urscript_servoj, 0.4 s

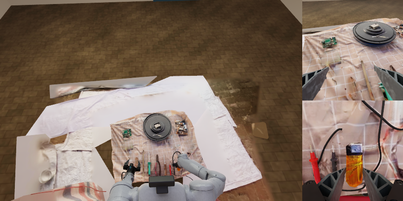R joints -79 -52 23 -72 91 35 -35, 191 -214 32, -9 1 -100, 2 -100 -1, 27. L joints 133 -52 -67 -106 -27 -3 21, 238 196 196, 78 -12 -62, -15 -99 0, 83. Camera 58 39 1578, 49 -1 -87, -4 -100 -1
servoj([-1.3759, -0.9044, 0.3932, -1.2481, 1.5968, 0.6191, -0.6107]) # right
rq_move(171) # right
servoj([2.3294, -0.9159, -1.1688, -1.8460, -0.4646, -0.0518, 0.3699]) # left
rq_move(0) # left

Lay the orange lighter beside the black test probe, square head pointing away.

servoj([-1.4262, -0.8532, 0.3924, -1.3020, 1.6237, 0.6139, -0.6112]) # right
rq_move(255) # right
